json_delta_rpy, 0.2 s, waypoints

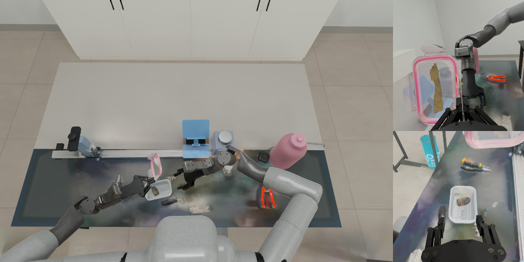R 323 65 161, -25 83 -50, 96 29 1, 55. L 297 158 288, 40 -91 1, -91 -40 -9, 2. Camera 68 -9 1262, 42 -1 -91, 0 -100 1

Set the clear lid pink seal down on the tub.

{"right": {"position": {"x": 3.8, "y": -12.2, "z": 11.8}, "rotation": {"roll": 7.9, "pitch": 3.0, "yaw": -0.3}}, "left": {"position": {"x": -5.3, "y": -23.8, "z": 13.8}, "rotation": {"roll": -4.0, "pitch": -0.3, "yaw": 0.5}, "grip": 0.00}}
